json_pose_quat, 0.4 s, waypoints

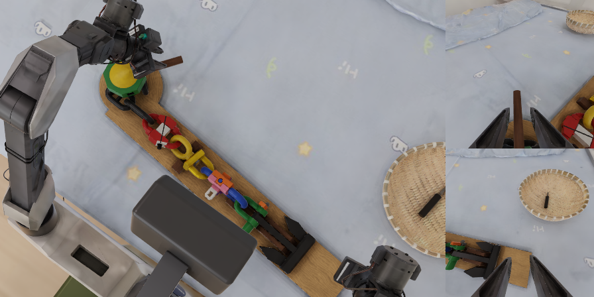R 281 -295 192, 34 5 -94, 12 -99 -1, 27. L 416 313 141, 41 -34 -85, -64 -77 1, 31. Camera 167 -38 1190, 15 11 -98, 58 -82 0
{"right": {"position": [0.281, -0.295, 0.192], "rotation": [0.013, -0.983, -0.061, -0.172], "gripper": 0.027}, "left": {"position": [0.416, 0.313, 0.141], "rotation": [0.097, 0.904, -0.324, 0.260], "gripper": 0.031}}

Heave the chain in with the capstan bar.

{"right": {"position": [0.281, -0.294, 0.192], "rotation": [0.014, -0.983, -0.062, -0.172]}, "left": {"position": [0.420, 0.314, 0.142], "rotation": [0.090, 0.904, -0.324, 0.265], "gripper": 0.032}}
